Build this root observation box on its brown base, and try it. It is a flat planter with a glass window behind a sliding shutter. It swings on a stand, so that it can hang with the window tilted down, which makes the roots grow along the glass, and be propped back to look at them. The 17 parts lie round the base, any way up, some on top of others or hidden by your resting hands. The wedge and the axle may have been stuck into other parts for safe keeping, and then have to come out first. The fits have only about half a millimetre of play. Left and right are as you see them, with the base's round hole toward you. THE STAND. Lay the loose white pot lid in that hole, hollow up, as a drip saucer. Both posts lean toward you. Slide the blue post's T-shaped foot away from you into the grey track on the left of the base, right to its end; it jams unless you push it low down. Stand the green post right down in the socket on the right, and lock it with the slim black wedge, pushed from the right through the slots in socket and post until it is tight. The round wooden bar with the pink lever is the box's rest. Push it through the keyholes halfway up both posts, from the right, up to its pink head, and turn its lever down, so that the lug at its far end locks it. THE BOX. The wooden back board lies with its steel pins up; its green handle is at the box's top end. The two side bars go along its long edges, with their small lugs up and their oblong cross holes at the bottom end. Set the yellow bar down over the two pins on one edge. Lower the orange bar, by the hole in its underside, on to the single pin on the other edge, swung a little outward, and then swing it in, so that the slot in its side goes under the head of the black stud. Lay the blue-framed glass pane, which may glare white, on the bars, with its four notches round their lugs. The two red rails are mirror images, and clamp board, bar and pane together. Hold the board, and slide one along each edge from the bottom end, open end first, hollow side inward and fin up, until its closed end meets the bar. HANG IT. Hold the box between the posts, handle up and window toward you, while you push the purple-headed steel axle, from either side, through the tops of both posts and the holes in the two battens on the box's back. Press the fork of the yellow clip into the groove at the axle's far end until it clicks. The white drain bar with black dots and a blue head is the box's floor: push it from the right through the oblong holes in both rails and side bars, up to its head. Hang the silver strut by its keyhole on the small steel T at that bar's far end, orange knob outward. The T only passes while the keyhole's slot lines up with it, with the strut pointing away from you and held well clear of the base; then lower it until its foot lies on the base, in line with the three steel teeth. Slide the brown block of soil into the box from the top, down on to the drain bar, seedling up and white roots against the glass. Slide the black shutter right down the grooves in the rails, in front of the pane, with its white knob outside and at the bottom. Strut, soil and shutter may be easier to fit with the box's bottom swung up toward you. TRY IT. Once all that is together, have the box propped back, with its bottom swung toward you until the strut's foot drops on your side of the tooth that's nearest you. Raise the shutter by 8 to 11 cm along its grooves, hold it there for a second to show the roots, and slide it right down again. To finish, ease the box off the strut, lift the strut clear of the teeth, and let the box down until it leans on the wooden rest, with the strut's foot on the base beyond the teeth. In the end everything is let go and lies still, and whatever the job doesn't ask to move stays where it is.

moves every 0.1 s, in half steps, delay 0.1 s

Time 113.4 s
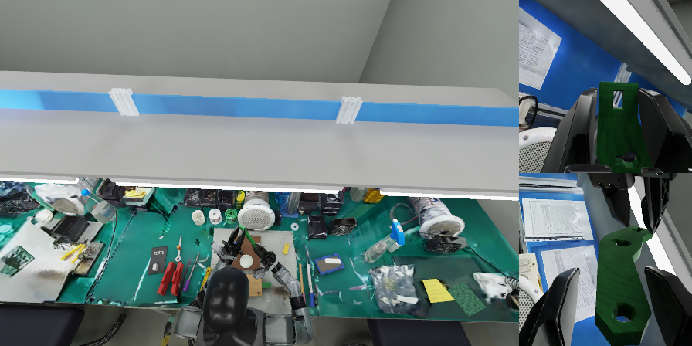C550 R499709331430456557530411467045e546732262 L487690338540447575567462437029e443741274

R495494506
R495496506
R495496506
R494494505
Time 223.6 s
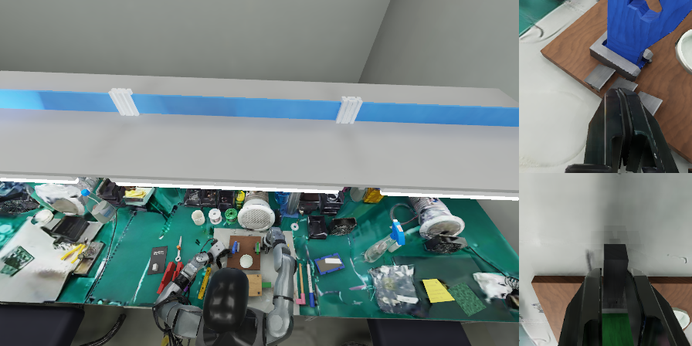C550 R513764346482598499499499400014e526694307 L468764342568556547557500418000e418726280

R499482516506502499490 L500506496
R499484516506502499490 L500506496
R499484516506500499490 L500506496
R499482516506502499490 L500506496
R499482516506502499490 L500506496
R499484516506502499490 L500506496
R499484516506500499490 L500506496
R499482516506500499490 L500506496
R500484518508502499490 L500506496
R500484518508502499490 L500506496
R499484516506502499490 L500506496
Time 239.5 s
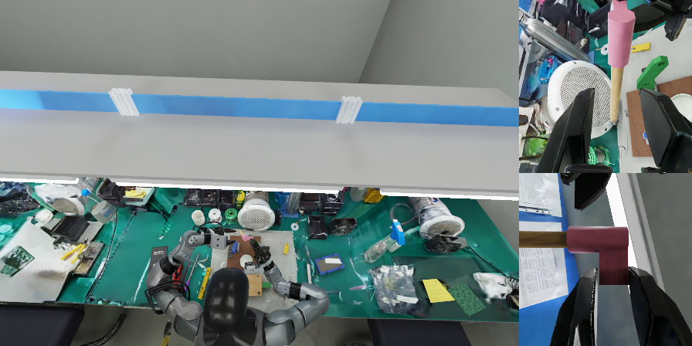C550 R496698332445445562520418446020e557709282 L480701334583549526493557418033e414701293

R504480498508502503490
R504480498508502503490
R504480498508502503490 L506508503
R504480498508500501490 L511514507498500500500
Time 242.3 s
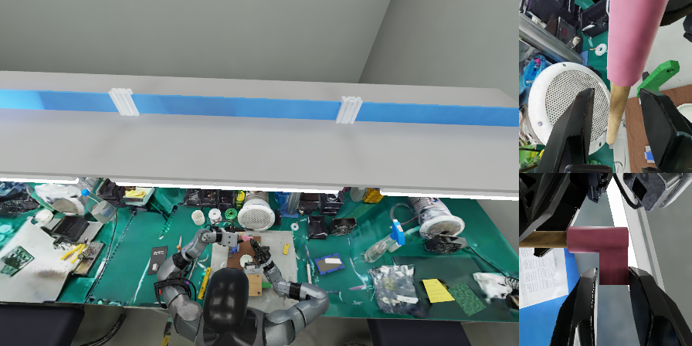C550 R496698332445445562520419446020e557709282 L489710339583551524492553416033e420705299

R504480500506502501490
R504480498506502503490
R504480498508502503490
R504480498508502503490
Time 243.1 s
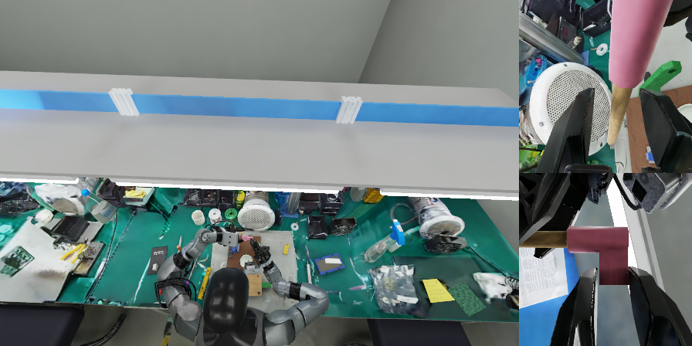C550 R496698332445445562520419445020e557709282 L489710339583551525492554416033e421705299

R504480498506502503490
R504480498506502503490
R504480498506500503490
R504482498506500503490
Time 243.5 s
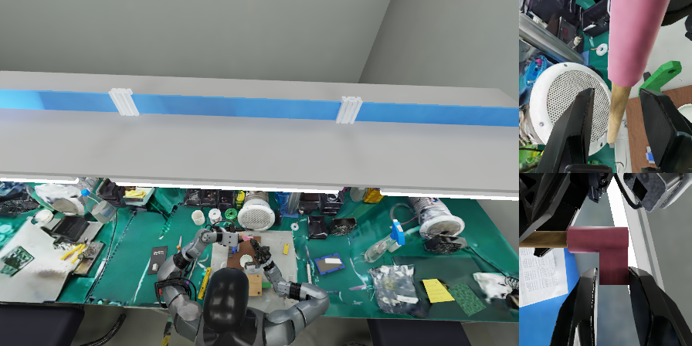C550 R496698332445445563520419445020e557709282 L489710339583551525492554416033e421705299

R504482498506500503490
R504482500508502501490 L500500500500500500466
R504482500506502501490 L500500500500500500466
R504482500506502501490 L500500500500500500480
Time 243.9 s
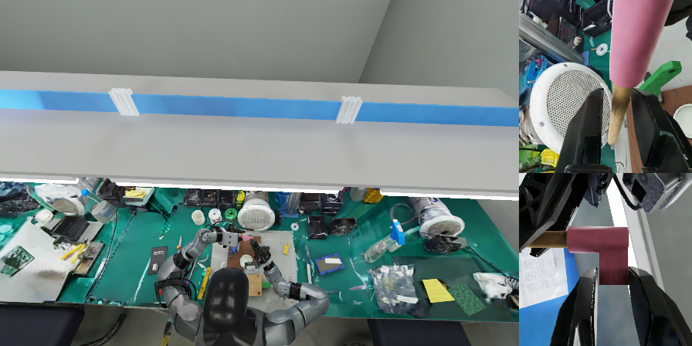C550 R496698332445445562520419446020e557709282 L489710339583551525492554416016e421705299

R504482500506502503490 L500500500500500500489
R504482500506502503490 L500500500500500500489
R504480500508502503490 L498500502500500500489
R504480498508500501490
R504482498506500501490
R504482498506500501490
R504482500506502503490
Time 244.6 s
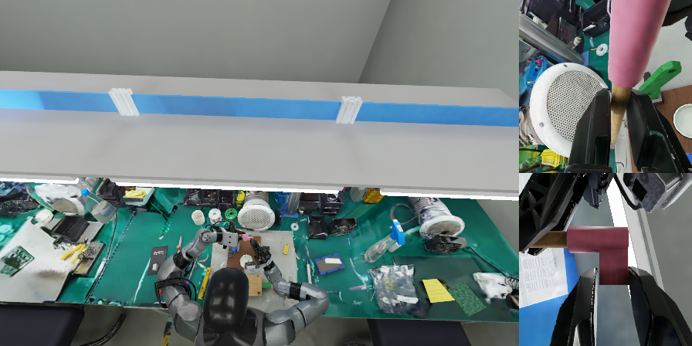C550 R496698332445445562520419445020e557709282 L490710339583551525492554416011e421705299

R504482500506502503490
R504482500506502501490
R504480500506502501490
R504482500506500501490
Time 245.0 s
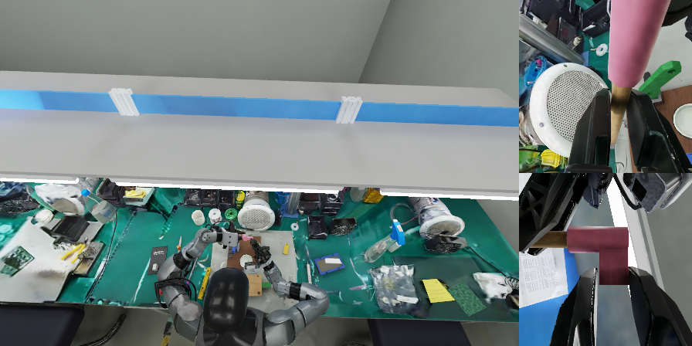C550 R496698332445445562520419446020e557709282 L489710339583551524492554416011e421705299

R504482498506500501490
R504482498508500501490
R504482500508502503490
R504482500506502503490
R504482500506502501490
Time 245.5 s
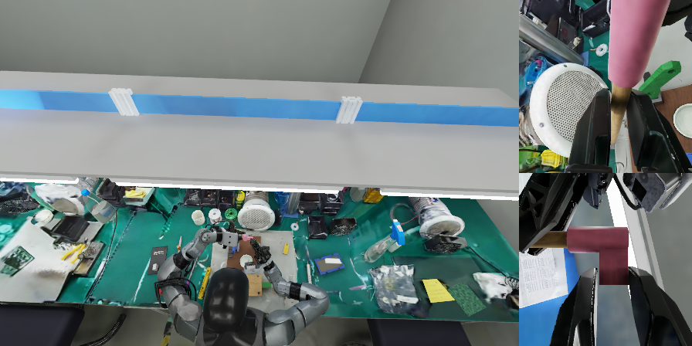C550 R496698332445444562520419445020e557709282 L489710339583551524492554416011e421705299

R504480500506502501490
R504484500506502501490
R504488500
R502490500
R502494500504500502490
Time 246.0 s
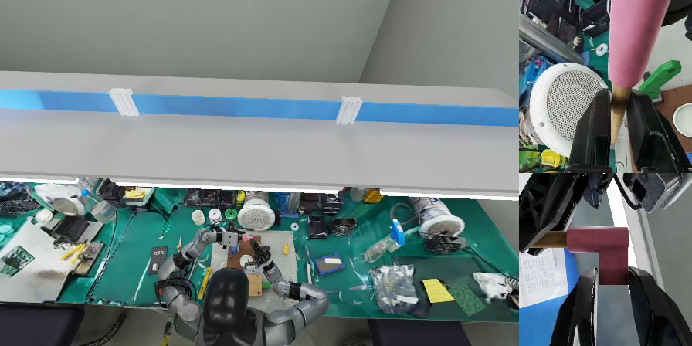C550 R496698332445444562520419445020e557710282 L489710339583551524492554416011e421705299

R502496502
R502498502
R502500502500502500490
R502502502
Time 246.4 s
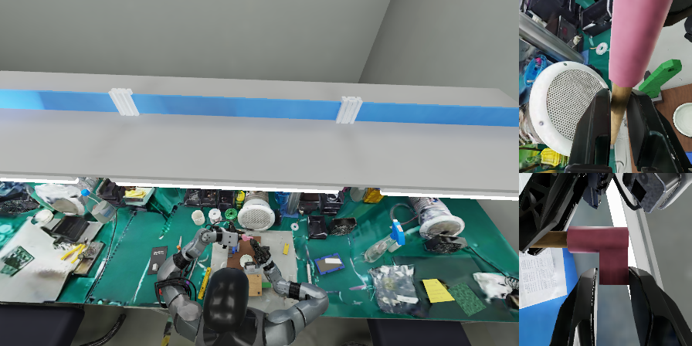C550 R496698332445443561521419445020e557710282 L489710339582551525492554416011e421705299

R502504502
hold
hold
R502498502
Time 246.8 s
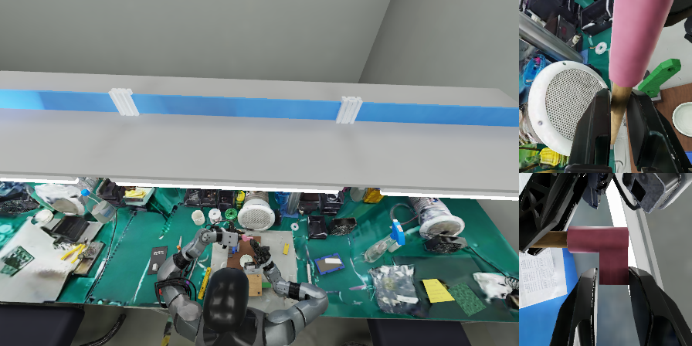C550 R496698332445443561521420444020e556710282 L489710339582551524492553416011e421705299

R502494502
R502494502
R502494502
R504494502
R502494502
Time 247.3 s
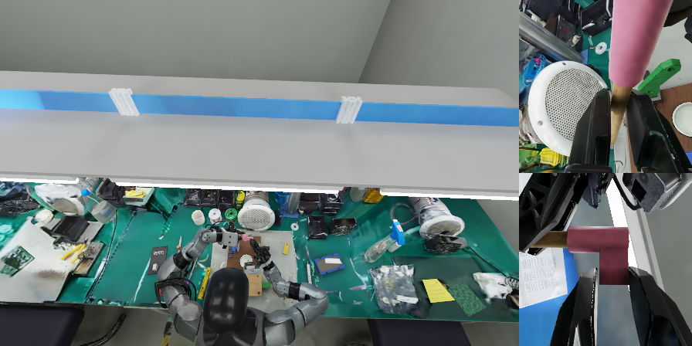C550 R496698332445443562521419445020e557710282 L489710339582551524492553416011e421705299

R502494502
R504494502
R502496502
R502496502
R502496502
R502496502
R502496502
R502496502
R502496502
R502496502500500500516
R502496502500500500516
R502496502500500500513
R504490500 L501508494
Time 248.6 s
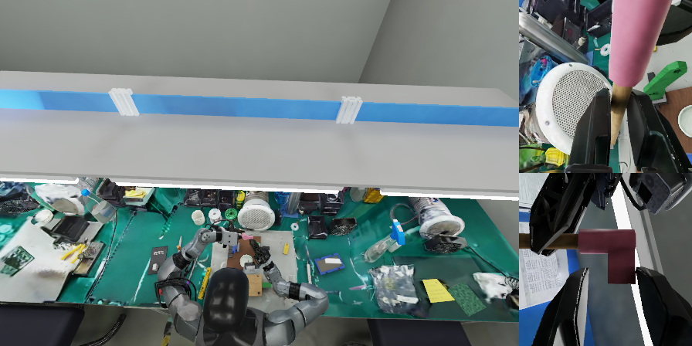C550 R495699332444445562520418446033e557710282 L489709340583549526494555417012e421705299

R504488500 L501508494
R504488500 L501508494
R504488500 L501508494
R504488500 L501508494
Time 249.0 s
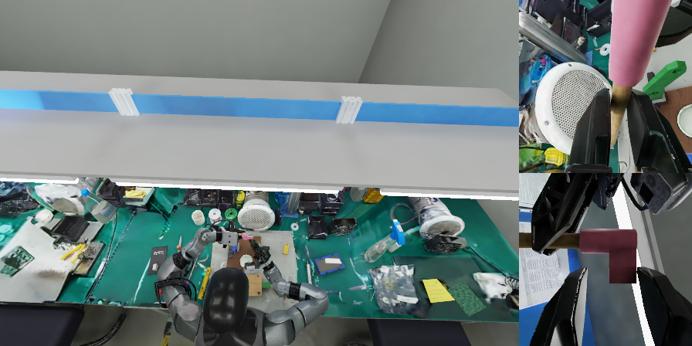C550 R495699332444446563520418447034e557710282 L489709340583550526493555417012e421705299

R504488500 L502506496
R504488500 L502506496
R504488500 L502508496
R504488500 L500508496
R502490500 L500506496
R502494500 L500508496
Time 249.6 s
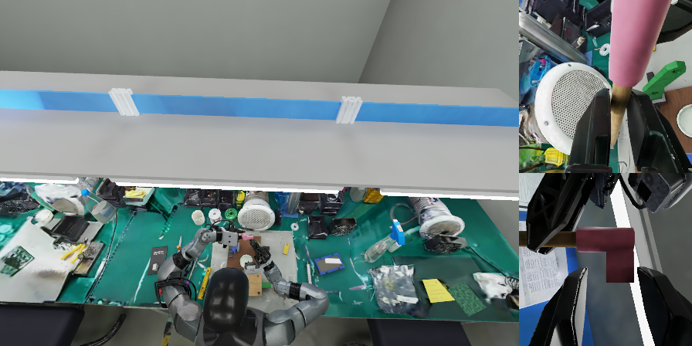C550 R496699332445445562520418446034e557710282 L489709340583550526493555417011e421705299

R500494500 L500508496
R500494500 L500508496
R500496500 L500508496
R500496500 L500508496
R500496500 L500508496
R500496500 L500508496
R500496500 L500506498
R500496500 L500504498
R500496500
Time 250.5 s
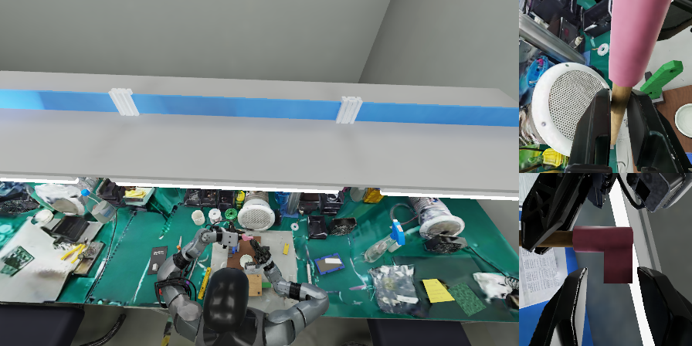C550 R496698332445445562520419446034e557710282 L489710339583551525492554416011e421705299

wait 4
R515512485500500500507
R527526470500500500507
R535536459
R532538455
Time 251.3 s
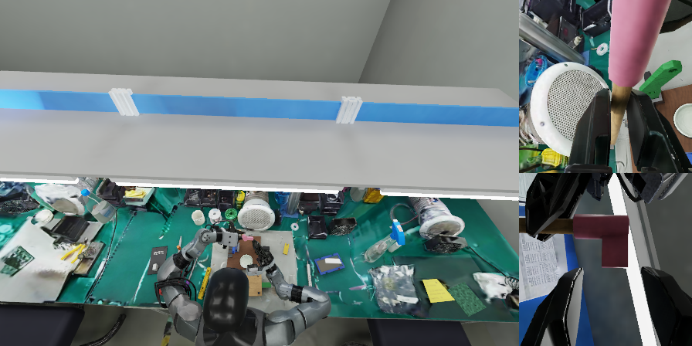C550 R499701329446444563520419446041e559709279 L489710339582551525492554416011e421705299

R521526466511490483500 L506492503518514494490
R510514479521484468500 L512484505537528489490
R503504492528480457500 L515478509553538483490
R504500498528480455500 L515472511557540483490
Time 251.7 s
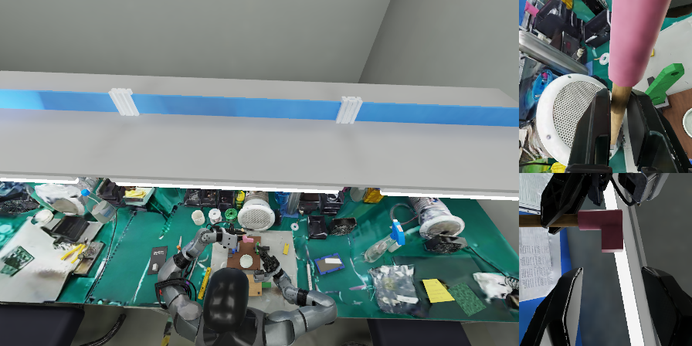C550 R503704325437445555514422439041e562705275 L491709339587544521486563424011e421707299

R504498502526480454500 L510480505539526489490
R504496504526482454500 L502490504522510496490
R506494505528482455500 L500496500508502499490
R509492507530482457500 L500496502
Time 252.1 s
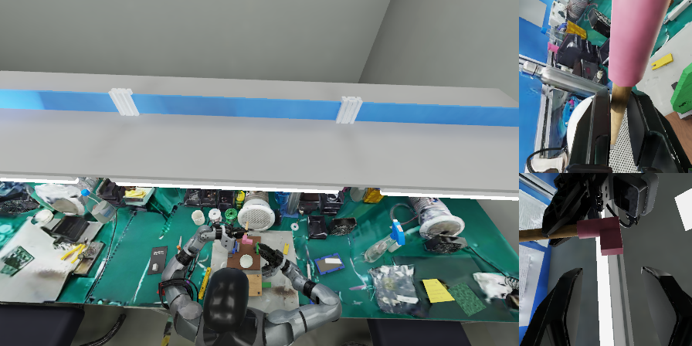C550 R504701325418456537503432426041e563697276 L492707340592535517481578440011e423710299

R509498507520490472500 L500496502
R508502505507496485500 L500496502
R506502503 L500496502
R506500503 L500496502
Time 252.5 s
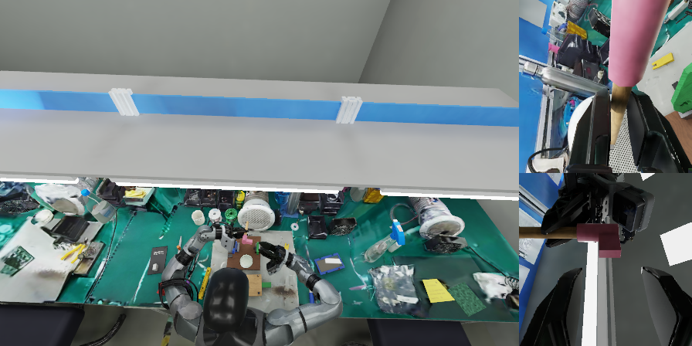C550 R504701325410466526499440420041e563693277 L492707340592535517481578440011e423710299

R506498505 L500496502
R506498505 L500496502
R506498505 L500496502
R506498505
R506498505
R506498505
R504498504
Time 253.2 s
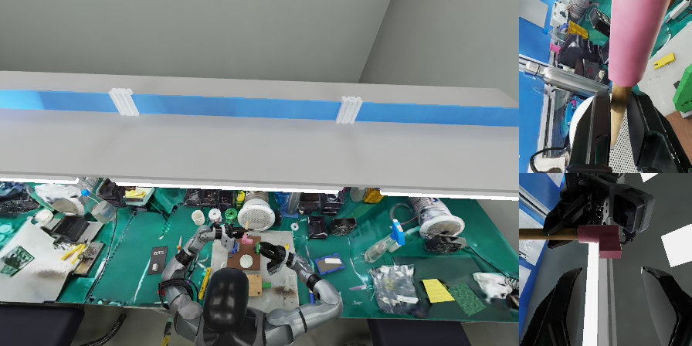C550 R504701325409467526499440420041e563693277 L492707341592535517482578441011e423710299

R502498504
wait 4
R492496503
R484494505
R476492504
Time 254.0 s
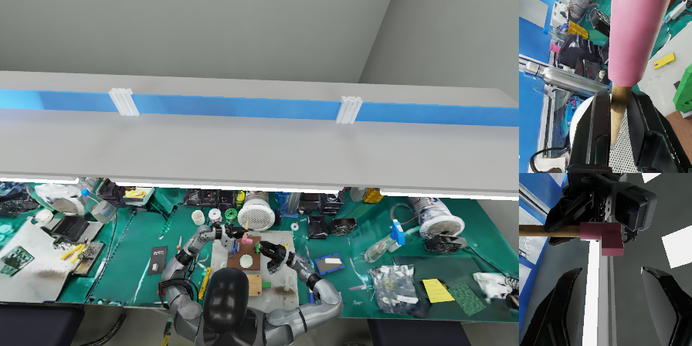C550 R504701326409467527498441420041e563693277 L492707341592535517482579441011e423710299

R476492504
R480494504
R484494503
R484494501
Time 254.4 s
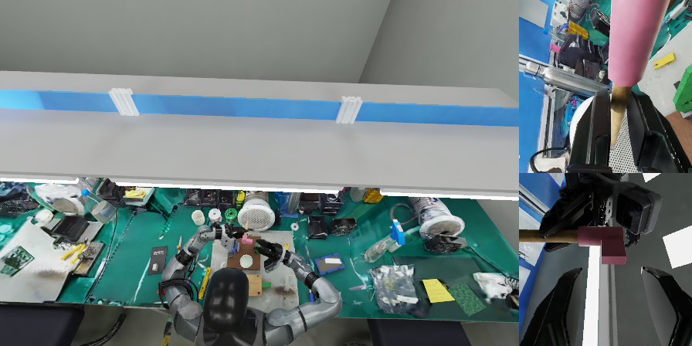C550 R501699327410467527498440420041e562693279 L492707341592535517482579441011e423710299

R484494501
R484494501
R486494501
R486494501502498502500
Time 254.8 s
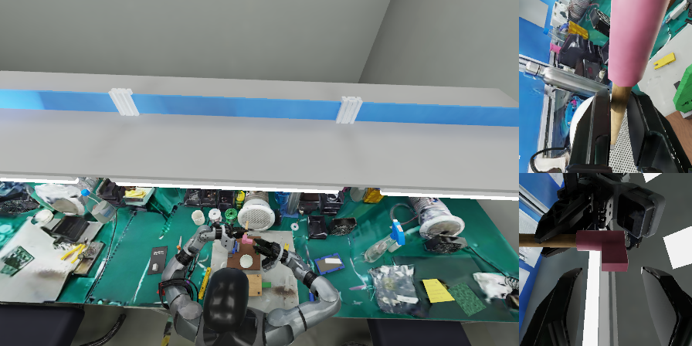C550 R499699328410467527498440420041e562694280 L492707341592535517482579441011e423710299

R488496501
R490496501
R492498503
R490496501
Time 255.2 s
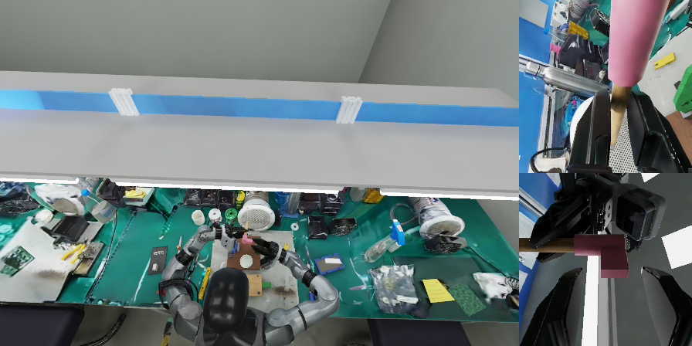C550 R497698328410467527498440420041e561694281 L492707341592535517482579441011e423710299

R490496501
R490494501
R490494501
R488494501
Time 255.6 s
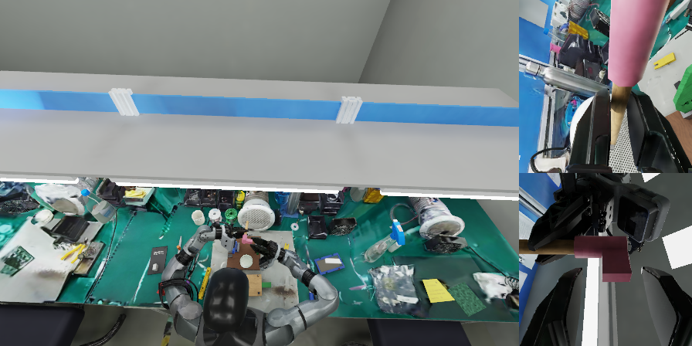C550 R496698329410467527498441420041e561694281 L492707341592535517482579441011e423710299

R488496499
R488496499
R488496499
R492496501
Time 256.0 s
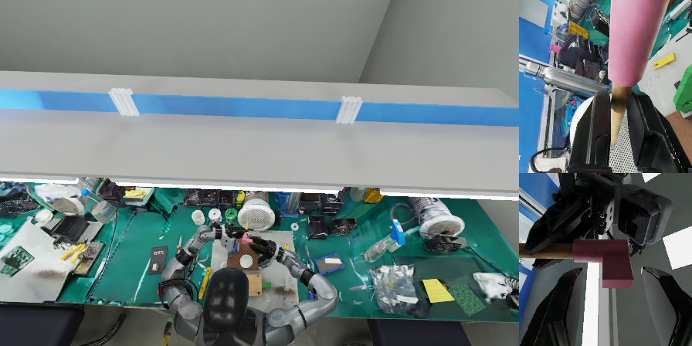C550 R494697329409467527498440420041e561695282 L492707341592535517482579441011e423710299

R494496499
R496496498
R496498498
R498498498
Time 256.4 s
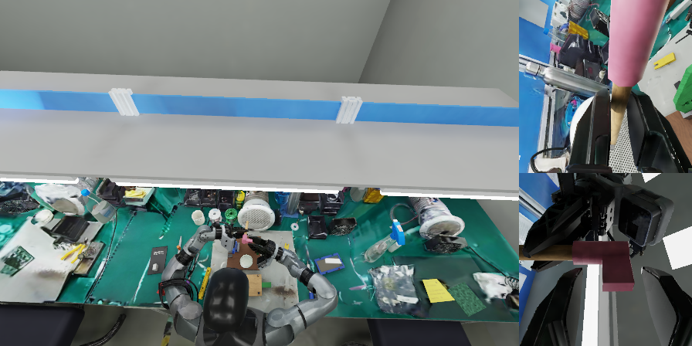C550 R494697329410467527498440420041e561695282 L492707341592535517482579441011e423710299

R498498498
R498498498
R498498498
R498498498
R498498498
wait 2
R498498498500498500460
R500498500500500500460
R500500500500500500473
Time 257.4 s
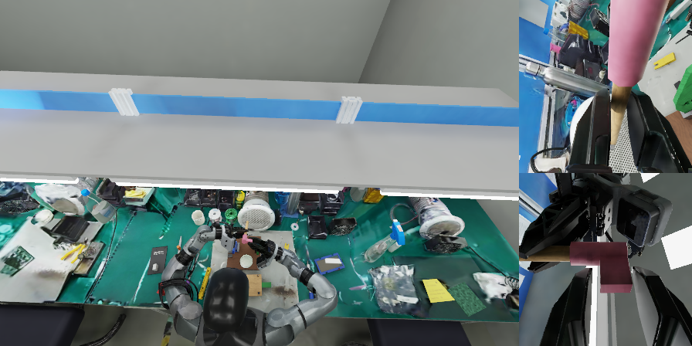C550 R493697329409466526499441419023e560695283 L492707341592535517482579441011e423710299

R500500500498500500481
R500500500498500500481
R500500500498500500481
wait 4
L500500500500500500516
L500498500500500500516
